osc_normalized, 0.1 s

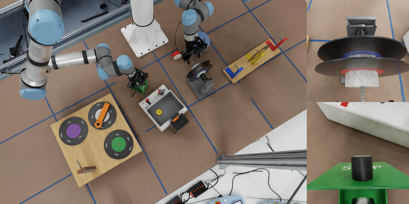R 297 -224 38, 12 7 -99, 50 -87 0, 23. L 390 138 179, 41 1 -91, 2 -100 0, 76. Camera 787 -377 1445, -22 13 -97, 50 86 0

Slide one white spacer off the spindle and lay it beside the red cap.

[0.023, 0.009, 0.174, 0.003, -0.001, -0.006, 1.00, 0.040, -0.001, -0.034, 0.000, 0.000, 0.000, -0.74]
